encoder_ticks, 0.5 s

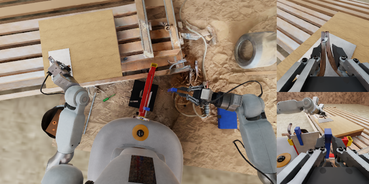R joints -65 30 22 107 45 1 -65, 347 -115 510, 10 97 -21, 99 -10 1, 14. L joints 74 -69 -35 -114 -49 22 -63, 422 508 366, 54 68 -50, 78 -63 0, 24. Camera 258 37 1233, 8 1 -100, 13 -99 0
1312,2391,2297,3266,2562,2055,1306,14,2892,1268,1653,747,1494,2297,1330,24

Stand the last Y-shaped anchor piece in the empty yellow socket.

1312,2391,2297,3266,2562,2055,1306,0,2987,1358,1686,694,1554,2301,1415,0
